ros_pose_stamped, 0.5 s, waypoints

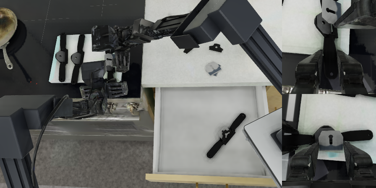R 505 21 53, 35 51 -79, 91 -39 16, 44. L 446 62 28, 68 -28 -68, -38 -92 0, 24. Camera 2 3 850, 39 -2 -92, -42 -90 -16
right_pose: {position: {x: 0.5048, y: 0.0210, z: 0.0534}, orientation: {x: -0.775, y: -0.542, z: -0.307, w: 0.112}}
right_gripper: {position: 0.0440}
left_pose: {position: {x: 0.4459, y: 0.0618, z: 0.0282}, orientation: {x: 0.899, y: -0.179, z: 0.393, w: 0.077}}
left_gripper: {position: 0.0244}

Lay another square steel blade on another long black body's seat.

right_pose: {position: {x: 0.5109, y: 0.0479, z: 0.0508}, orientation: {x: -0.751, y: -0.572, z: -0.310, w: 0.113}}
right_gripper: {position: 0.0400}
left_gripper: {position: 0.0118}
